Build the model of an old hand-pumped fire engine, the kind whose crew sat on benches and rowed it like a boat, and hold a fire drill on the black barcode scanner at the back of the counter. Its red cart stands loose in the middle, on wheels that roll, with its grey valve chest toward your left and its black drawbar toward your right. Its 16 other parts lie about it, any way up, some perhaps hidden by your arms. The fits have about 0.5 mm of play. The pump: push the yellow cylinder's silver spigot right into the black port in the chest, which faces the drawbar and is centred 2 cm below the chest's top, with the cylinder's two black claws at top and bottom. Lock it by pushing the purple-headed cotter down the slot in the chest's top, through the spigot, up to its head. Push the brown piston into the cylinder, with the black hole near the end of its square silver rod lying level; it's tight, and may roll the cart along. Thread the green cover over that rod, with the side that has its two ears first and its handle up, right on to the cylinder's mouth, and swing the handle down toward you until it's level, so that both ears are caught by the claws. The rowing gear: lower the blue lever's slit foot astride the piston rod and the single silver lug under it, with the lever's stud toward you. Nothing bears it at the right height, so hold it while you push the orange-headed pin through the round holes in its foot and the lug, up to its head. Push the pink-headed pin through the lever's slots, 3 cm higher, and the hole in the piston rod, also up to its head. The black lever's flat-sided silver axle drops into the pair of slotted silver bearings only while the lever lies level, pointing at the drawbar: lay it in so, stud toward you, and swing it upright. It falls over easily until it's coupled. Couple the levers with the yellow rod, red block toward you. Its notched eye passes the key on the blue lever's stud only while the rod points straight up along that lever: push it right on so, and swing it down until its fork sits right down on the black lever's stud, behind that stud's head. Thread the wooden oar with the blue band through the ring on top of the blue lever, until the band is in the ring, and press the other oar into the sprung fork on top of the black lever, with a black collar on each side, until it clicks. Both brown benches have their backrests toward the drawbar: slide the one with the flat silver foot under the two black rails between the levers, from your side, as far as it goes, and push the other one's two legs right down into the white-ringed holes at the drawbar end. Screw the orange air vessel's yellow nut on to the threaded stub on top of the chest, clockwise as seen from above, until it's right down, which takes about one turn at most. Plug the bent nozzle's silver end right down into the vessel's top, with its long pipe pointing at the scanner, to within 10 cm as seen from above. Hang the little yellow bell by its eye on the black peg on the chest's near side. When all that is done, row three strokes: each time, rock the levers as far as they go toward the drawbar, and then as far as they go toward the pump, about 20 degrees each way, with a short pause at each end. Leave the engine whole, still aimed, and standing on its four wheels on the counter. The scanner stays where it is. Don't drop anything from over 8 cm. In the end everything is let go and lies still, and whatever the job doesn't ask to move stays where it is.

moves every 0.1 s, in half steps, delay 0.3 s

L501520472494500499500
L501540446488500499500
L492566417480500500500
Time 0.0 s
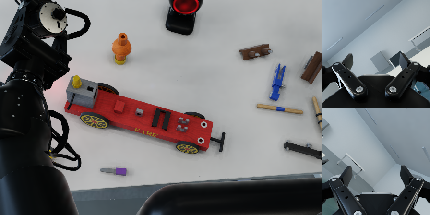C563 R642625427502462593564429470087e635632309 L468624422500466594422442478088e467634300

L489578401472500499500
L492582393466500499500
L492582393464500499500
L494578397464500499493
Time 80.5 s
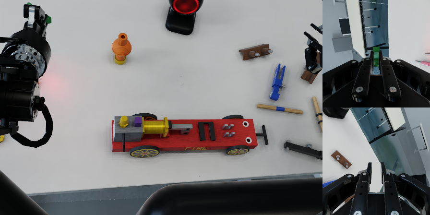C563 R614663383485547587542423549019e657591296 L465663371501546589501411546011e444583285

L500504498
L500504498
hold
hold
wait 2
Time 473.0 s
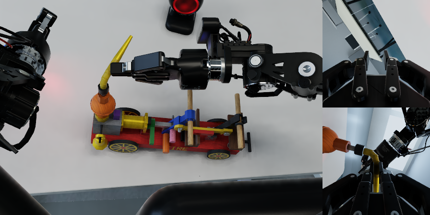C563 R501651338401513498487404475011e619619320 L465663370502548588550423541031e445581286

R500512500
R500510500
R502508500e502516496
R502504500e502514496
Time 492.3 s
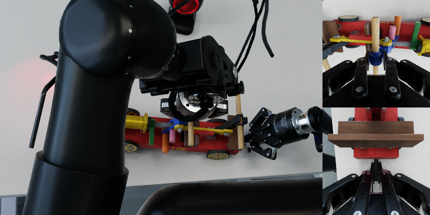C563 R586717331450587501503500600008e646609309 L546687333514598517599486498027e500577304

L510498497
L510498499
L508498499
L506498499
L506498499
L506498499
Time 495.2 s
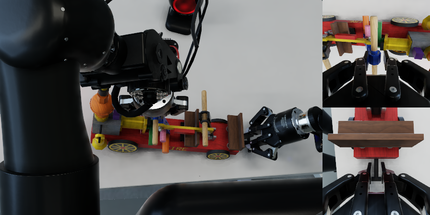C563 R586717331450587501503500600019e646609308 L526686333516597516599484498031e485573302

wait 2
L498478498
L499456494
R508480501 L496442502504496500500
R518458502 L493440505506492499500
R526446519506502499500 L491440507506490499500
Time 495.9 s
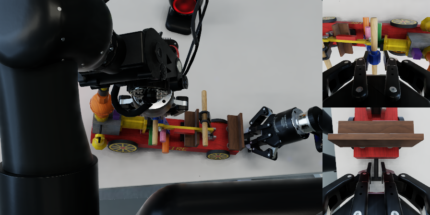C563 R586717331450587501503500600019e647609308 L525684332516598515599484498031e484571301

R529444531510506499500 L489440511506488499500e498454458
R533438551520512498500 L487432515510482497500e501450450
R538432568529518495500 L484424519512478497500
R537428576537522495500 L480414520515474493500
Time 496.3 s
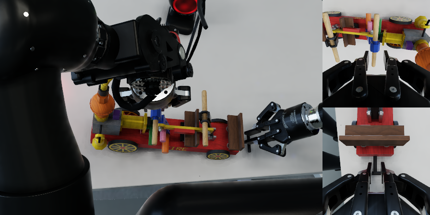C563 R589709332450587503503499600019e650603305 L524673332515597518599484504031e481563295

R535428580541524496500 L478408522519468492500
R537430576543526496500 L469400527521462490500e488454416
R537430574543526494500 L463396531523460488500e488458414
R536434570543526494500 L452402540525458486500
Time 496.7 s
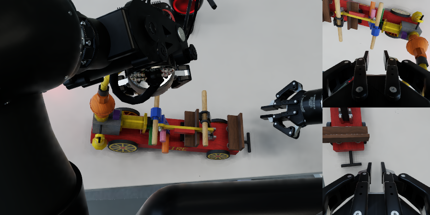C563 R596696346455585527515477596019e656596298 L520658334515595528596479520031e479555284

R533434571543526496500 L442414543524458482500
R534436568541526496500 L429436547524456480500
R536438566539524496500 L425452551524458478500
R530444561532520497500 L419476553525460474500
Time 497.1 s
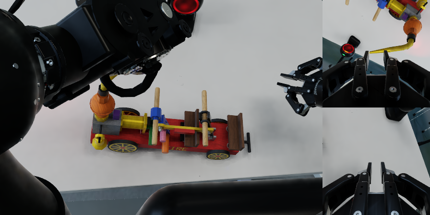C563 R603684360465574557529451582019e660593292 L513642339512589544586469540031e475548270

R527450557524516496500 L416490554525460472500
R524458548518512498500 L415512552523460472500
R520462542514508499500e502510498 L415526550521462470500e430552519
R512478525508504499500e504512496 L417552544519466470500e429562531
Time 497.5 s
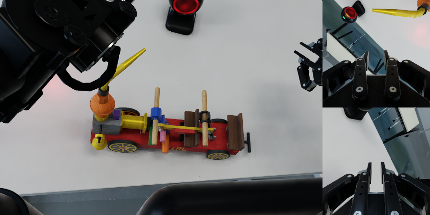C563 R611669376480554582541429557019e660594292 L495631351509576564561445557031e464551264

R510500505 L422570541521466468500
R506508497 L431592530517470469500
L442604523515474471500
L450604517510478477500
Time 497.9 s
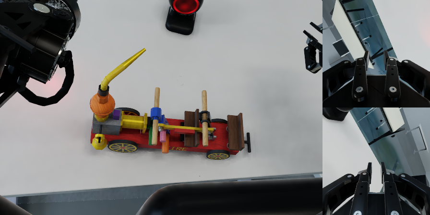C563 R613663383484547587542424548019e660596293 L479636363505561579533424556031e452560268

L457602510508482481500
L469586507505488486500
L474576504501492490500
L488542503501496494500
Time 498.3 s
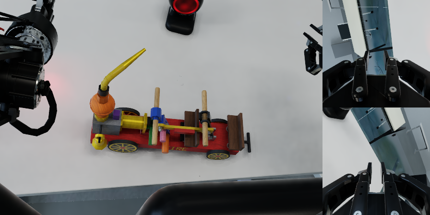C563 R614663383485547587542424549019e660596293 L469652369502549587508413549031e445574279

L494520497
hold
hold
hold
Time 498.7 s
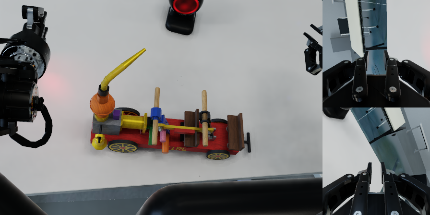C563 R614663383485547587542424549019e660596293 L465663370501547588500412547031e443583284

L511488485503500488500
L521474468504502474500
L526464454504504456500
L527454452507504444500e449512407
L523458450504504438500e451520403
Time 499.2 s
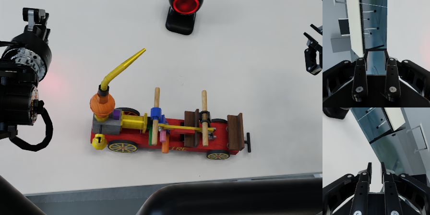C563 R614663383485547587542424549019e660596293 L467662368505546589495411546031e442583282

L519468446498506434500
L519474446494508433500
L521478448492508435500
L521488446488512437500
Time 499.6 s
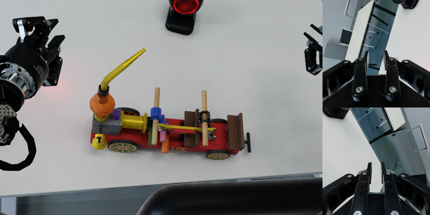C563 R614663383485547587542424549019e660596293 L475654358527537589462419545031e434585266

L523496444486514436500
L523506444482516440500
L530518443479520444500
L531524445480520454500
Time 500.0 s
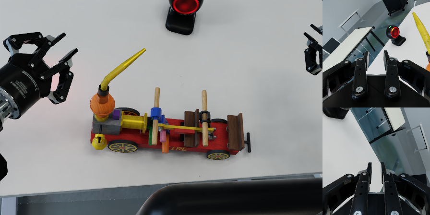C563 R614663383485547587542424549019e660596293 L482649347551522583434449554031e431588257

L531530447480518462500
L534526455483516468500e489546493
L532530459484512474500
L530532481485504487500
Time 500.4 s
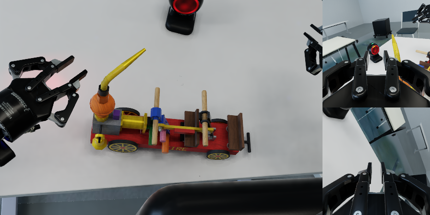C563 R614663383485547587542424549019e660596293 L488650336568509573429484568031e430591261

L534522505492502495500
L525506508
L510502501e498508498
Le497504492
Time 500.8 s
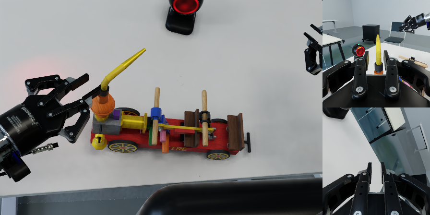C563 R614663383485547587542424549019e660596293 L494654332573504568432500573031e429598261

L498504498
hold
hold
hold
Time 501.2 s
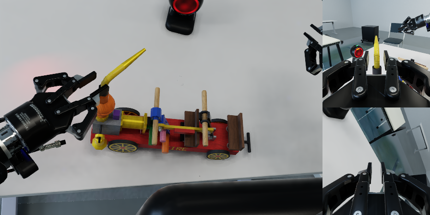C563 R614663383485547587542424549019e660596293 L497654333574503567433501574031e429600263

hold
L511500511
L524500520498500502500
L530500523
L530496523
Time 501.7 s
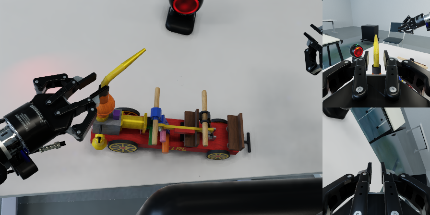C563 R614663383485547587542424549019e660596293 L497654333574504567433501574031e429600263

L522498518e499518506
L517498514e498518498
L506506503498498498468
L502506498498498500468
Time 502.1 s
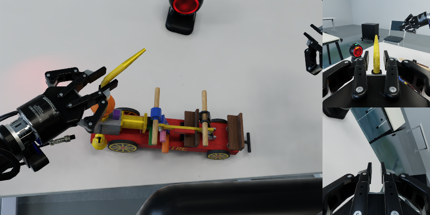C563 R614663383485547587542424549019e660596293 L501655336574506567432501574031e430601266

L500502500500500500480
L500500500500500500488
L500500500500500500488
L500500500500500500488
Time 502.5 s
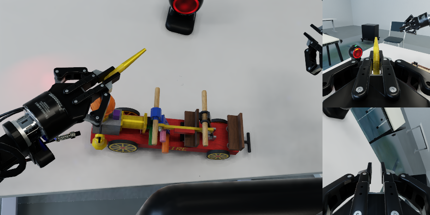C563 R614663383485547587542424549019e660596293 L503655338574505567432501574013e430603266

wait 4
L498500502502492498490
L496500502504482498490
L496500502504474496490
L494498501507470495490
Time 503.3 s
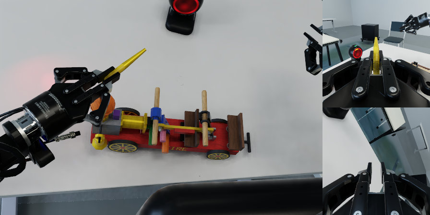C563 R614663383485547587542424549019e660596293 L503655338573505568432500573013e430603266

L494498499507470495490
L494502499505470494490e500550484
L494504497503474494490e500552480
L495510493501478494490
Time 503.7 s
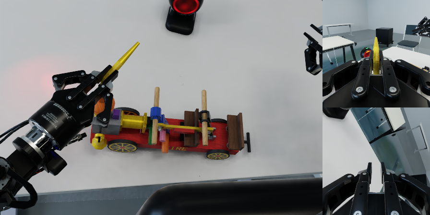C563 R614663383485547587542424549019e660596293 L502654339562501579421498562013e430606265

L498514496500488498490
L500514498
L498512500e500518480
L498508500e500518476
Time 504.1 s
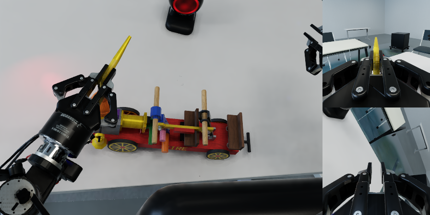C563 R614663383485547587542424549019e660596293 L501654339545495589411498545013e430616262

L496512498
L500514498
L500508498
L498508498e499508488
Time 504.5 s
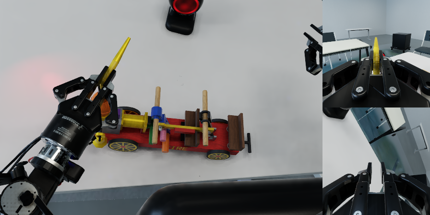C563 R614663383485547587542424549019e660596293 L501655339544495590410498544013e430619259

L500500500500500500490
L500500500
hold
hold
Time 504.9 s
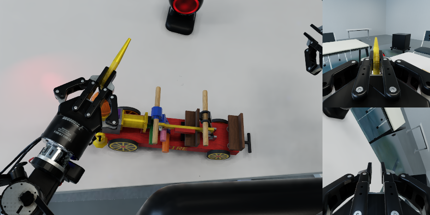C563 R614663383485547587542424549019e660596293 L501655339544494589410498544013e430621258

L500502500500500500522
L500502500500500500522
L500500500500500500517
hold
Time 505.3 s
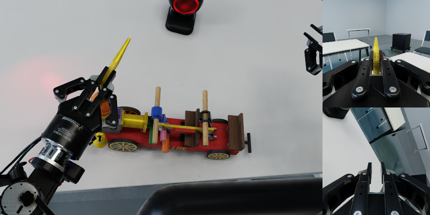C563 R614663383485547587542424549019e660596293 L501655339544494590410498544014e430621258

hold
hold
hold
hold
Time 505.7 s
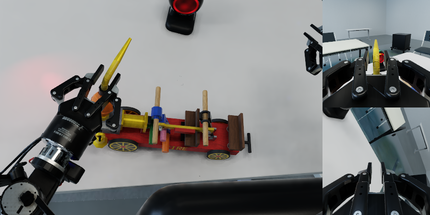C563 R614663383485547587542424549019e660596293 L501655339544494590410498544032e430621258

hold
L498500496
L497500492
L486502475
L480504462e494490455
L471508449e493484445
L468512439
L478512462
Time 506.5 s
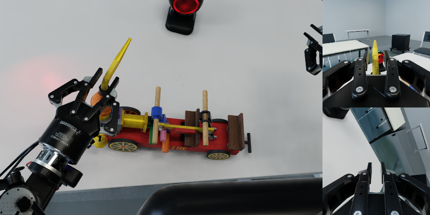C563 R614663383485547587542424549019e660596293 L500655336545493589411497545032e429620255

L491508489
hold
hold
hold
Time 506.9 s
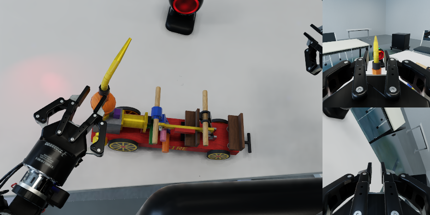C563 R614663383485547587542424549019e660596293 L495656328544494589410497544032e428617248

L517490488503502512500
L538482478508504525500
L549480473511506537500
L551484469514508546500
L554504465517512554491
L556522465518514560491
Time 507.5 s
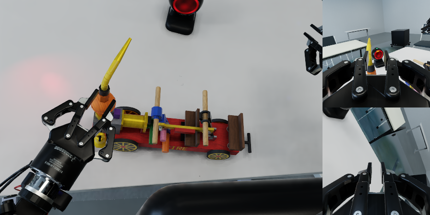C563 R614663383485547587542424549019e660596293 L499654325546496588412488546032e428616247

L551536471524516561484
L547544474526520561489e510536483
L536556479526520561486e512536483
L530562481527520559491
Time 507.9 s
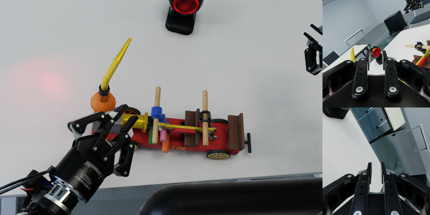C563 R614663383485547587542424549019e660596293 L512655318555506583433443548023e429619243

L528564483527522555489
L527558489527522551494
L525550492522520540500
L523542492519518532500
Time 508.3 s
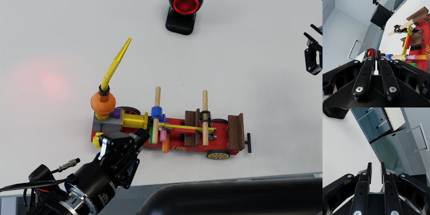C563 R614663383485547587542424549019e660596293 L520667313563516576474412540003e431625242

L519540492517514528500
L519540494516512524500
L518534504511510515500
L515526513507506511500
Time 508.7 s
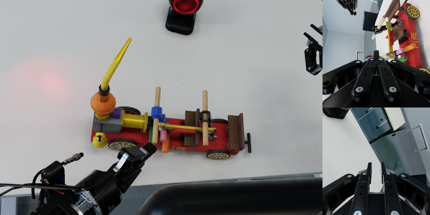C563 R614663383485547587542424549019e660596293 L524677310568523570506404526000e432630244

L509512511505504507500
L504502504
hold
hold
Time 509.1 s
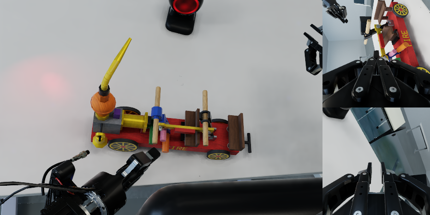C563 R614663383485547587542424549019e660596293 L527684311569526567518403519000e434634247

L501500508
L501500514
L501500510
L501498512
L501500514
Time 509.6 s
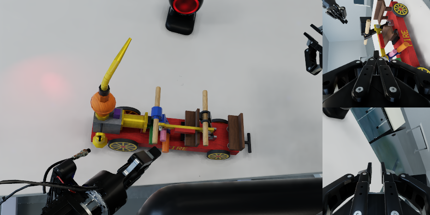C563 R614663383485547587542424549019e660596293 L527684311569526567518403519000e434635247

L501498512
L501500512
L500500516
L501498512
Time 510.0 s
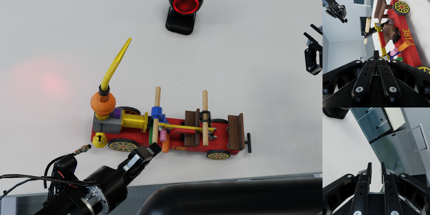C563 R614663383485547587542424549019e660596293 L528684313569526567518403518000e435635248

L501498506
hold
hold
hold
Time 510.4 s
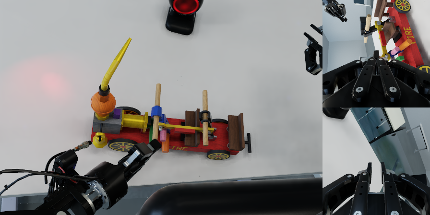C563 R614663383485547587542424549019e660596292 L528684315569526567519403518000e435635249

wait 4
R490514479492496499500 L491496485
R480530458484494498500 L483492468
R469542441474490496500 L478488474500502502500
R466548432468488495500 L477484486501502506500
R464546432464486495500 L476466516507506511500
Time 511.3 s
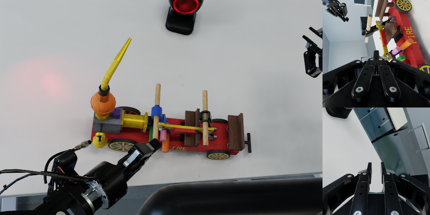C563 R613665380484550585541425552019e660596292 L527683314569525567518403518000e434634249

R464546432460484494500 L476456538509508515500
R464542434460482496500 L474432558512510521514
R464542436458480496500 L478416564514512525505
R468542439458482496500 L489396569515514530506
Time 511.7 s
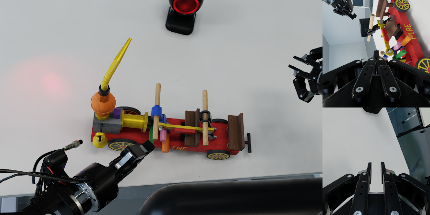C563 R607676366480570568533439572019e660594292 L523678314570528566524404515000e431627248

R466542440460482496500 L500386568513514531500
R464546434460480496500 L534410547505522537511e504458567
R464548432460480496500 L562444526494526544509e520486606
R464546434464482497500 L572484505489530547513
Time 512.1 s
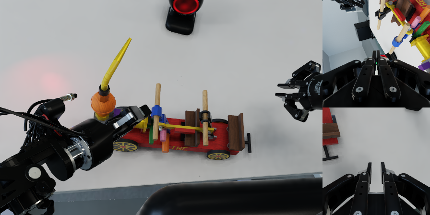C563 R600686351475588540521465591019e657592296 L519662327569537562542409508005e429615255

R464544436470484499500 L565516492489532547509
R469550447478488500500 L539546488487526551509
R476556460482492498500e462520537 L519554490491522555505
R480552476490496499500e465520531 L489546507498516560500e608344591
